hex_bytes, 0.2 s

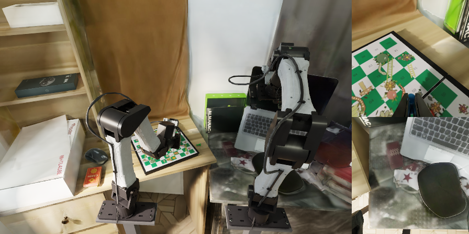R 322 416 659, 3 90 44, 100 0 -8, 98. L -33 657 777, 22 44 87, 97 1 -25, 7. Camera 714, -2 57 82, 100 3 0

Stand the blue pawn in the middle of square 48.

800800800800800800000806800807800800800F6C
